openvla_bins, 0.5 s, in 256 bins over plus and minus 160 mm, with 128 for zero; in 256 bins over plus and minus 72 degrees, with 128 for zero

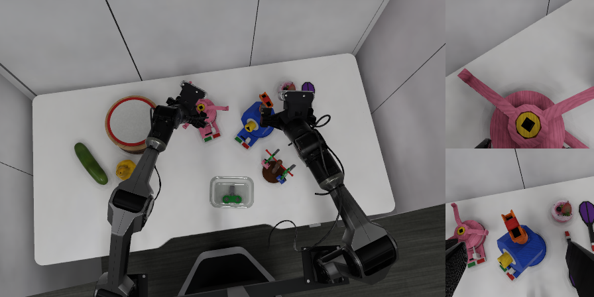R 157 -109 1032, -18 -48 86, 98 -1 20, 89. L -90 -125 1233, 28 -18 94, 81 57 -13, 61. Camera 1257, 0 -27 -96

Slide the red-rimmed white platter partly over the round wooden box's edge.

128 128 128 128 128 128 229 83 118 115 129 134 130 0
